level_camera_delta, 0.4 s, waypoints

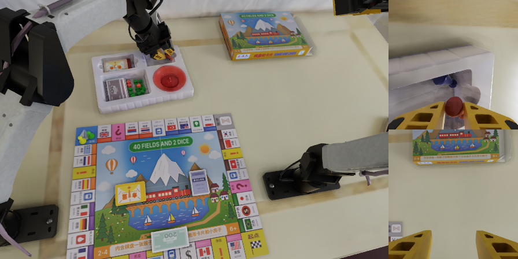R 342 257 418, -6 89 45, 99 -1 16, 37. L -41 516 525, 42 89 18, 87 -45 21, 15. Camera 558, 9 89 45, 100 -10 0

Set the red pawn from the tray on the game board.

R500500500500500500499 L501475502505500498495
